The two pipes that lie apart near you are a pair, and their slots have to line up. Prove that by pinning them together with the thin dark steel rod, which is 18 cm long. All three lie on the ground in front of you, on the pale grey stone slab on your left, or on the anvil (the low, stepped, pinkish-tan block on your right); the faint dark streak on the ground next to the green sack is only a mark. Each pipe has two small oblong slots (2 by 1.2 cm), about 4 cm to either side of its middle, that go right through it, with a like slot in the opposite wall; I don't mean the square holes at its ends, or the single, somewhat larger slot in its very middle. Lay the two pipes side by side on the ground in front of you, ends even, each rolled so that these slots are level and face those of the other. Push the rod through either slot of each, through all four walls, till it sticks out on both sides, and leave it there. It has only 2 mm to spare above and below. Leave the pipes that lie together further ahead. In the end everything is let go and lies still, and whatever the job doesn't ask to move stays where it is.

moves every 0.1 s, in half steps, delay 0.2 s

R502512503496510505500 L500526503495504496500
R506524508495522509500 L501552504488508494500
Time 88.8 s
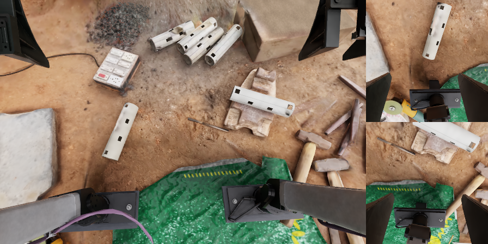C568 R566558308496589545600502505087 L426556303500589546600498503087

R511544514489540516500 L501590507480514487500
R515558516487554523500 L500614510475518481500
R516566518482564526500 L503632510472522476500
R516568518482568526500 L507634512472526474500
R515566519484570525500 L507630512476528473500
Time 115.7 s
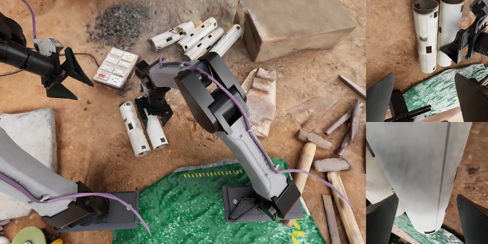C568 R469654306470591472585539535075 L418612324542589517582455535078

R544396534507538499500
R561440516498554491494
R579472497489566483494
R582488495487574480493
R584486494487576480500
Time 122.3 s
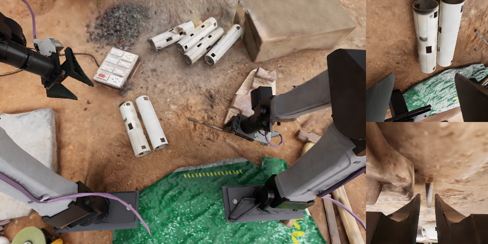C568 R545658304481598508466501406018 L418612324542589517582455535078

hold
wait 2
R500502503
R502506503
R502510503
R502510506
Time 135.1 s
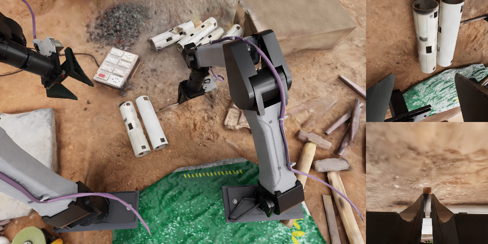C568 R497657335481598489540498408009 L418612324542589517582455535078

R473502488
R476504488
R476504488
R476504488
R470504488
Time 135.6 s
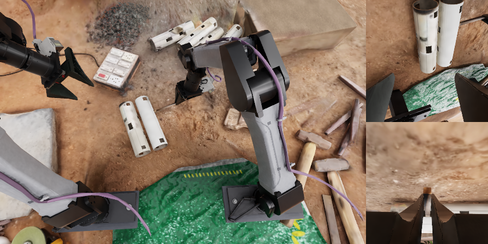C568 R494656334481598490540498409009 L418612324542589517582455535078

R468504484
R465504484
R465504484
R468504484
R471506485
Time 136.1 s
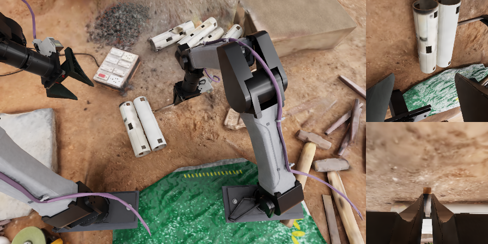C568 R492656333482598490540498408009 L418612324542589517582455535078

R471506485
R471506485
R472506486
R472506486
R473506485
R477506487
R480506487496498505492
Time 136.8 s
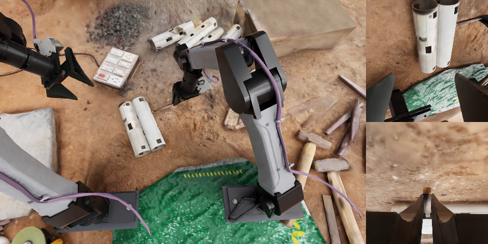C568 R491656333482598491539499408009 L418612324542589517582455535078

R483506488495498504492
R487506490495498504492
R490504490495498504492
R494506492495498504492
R496506495
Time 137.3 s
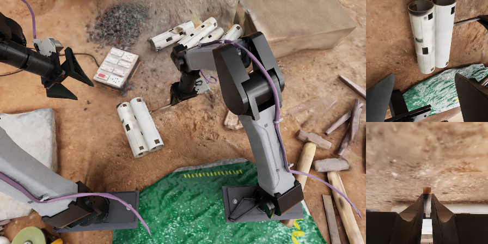C568 R489656332482598491539499408009 L418612324542589517582455535078

R500506497
R502506499
R503506500
R503506500
R504504502
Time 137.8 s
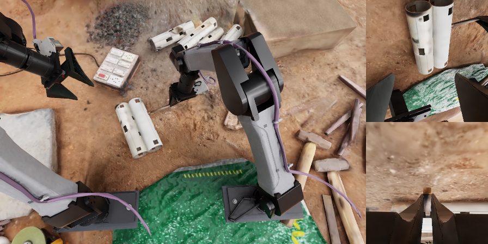C568 R488656332481598490539499408009 L418612324542589517582455535078

R506504501
R504504502
R506502501
R506502501
R506502501
R506502501
R507502502 L510514487
R510502503 L519526473502498499500
R511502507 L537546443499498496500
R512504509502496499492 L549546429501496494500
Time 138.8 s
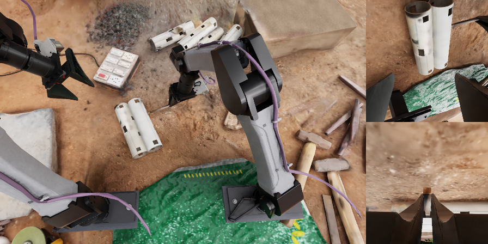C568 R487656332480597490540499408009 L419615323542589516582455535078

R511504511 L557544423504494495500
R514502515502494499492 L561548422502494493500
R515502516500494497492 L556540432501494492500
R518502517502494496492 L549534442501496492500
R518502517502494496492 L539520459502496493500
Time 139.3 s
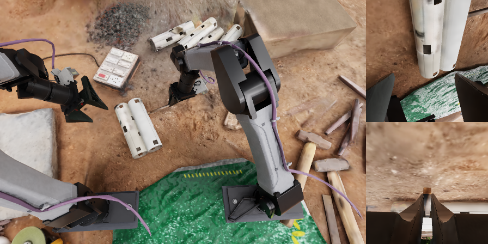C568 R487657332478597488543499410009 L428630306544588517579453539078

R521502517504494495492 L534512472504498495500
R522504518504496495492 L525502483
R522504516504498495492 L521498488
R522504516502500493492 L516494495
R524504514504502492492 L512492499
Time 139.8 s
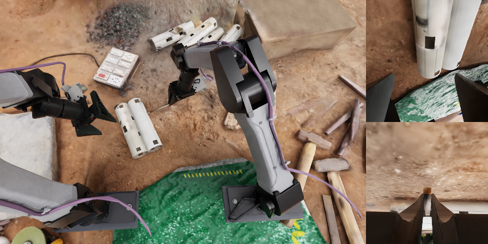C568 R487657333477596487547499412009 L432635300545587517577452541078

R524504514504502492492 L510490500
R523504513504502492492 L510490500
R523504513504502492492 L510490500
R520504513504502492492 L510492500
R519504511504502492492 L508492501
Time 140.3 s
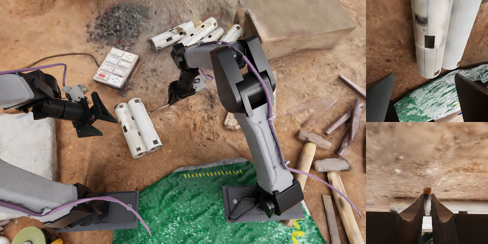C568 R487657333477596486548499412009 L433635300546587518577451541078

R517504512504504492492 L506496501
R516504511504504492492
R512502509502504493492
R506500505
R506502505
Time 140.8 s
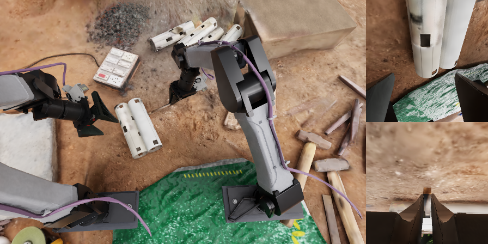C568 R488657334478597487548499412009 L434634300546587519577450540078

R505502504
R505502504
R504502505
R505502504
R504502505
R504502502
R502502503
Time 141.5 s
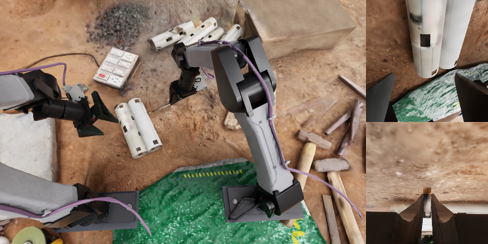C568 R488657334479597487548498412009 L434634300546587519577450540078

hold
hold
hold
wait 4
R502502499 L510516500
R500502500 L522530498500500503500
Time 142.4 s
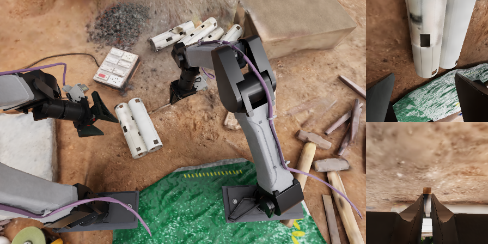C568 R488657334479597487547498412009 L434634300546587519577450540078

R501504502 L538550496495500504500
R502504503 L545564493491500505500
R501506502 L540568489487498503500
R500508500 L532570483484496502500
R498508497 L522562486484494502500
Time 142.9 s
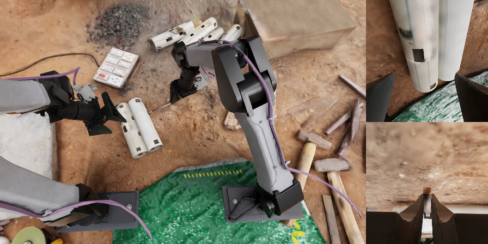C568 R489657335480597488547499412009 L440640303544587523580450534078

R498508497 L519556488486494501500
R496508495 L514552489487496503500
R495506494 L514552489487496503500
R494506492496496505492 L511548489488496501500
R494504492496496505492 L510546487488496501500
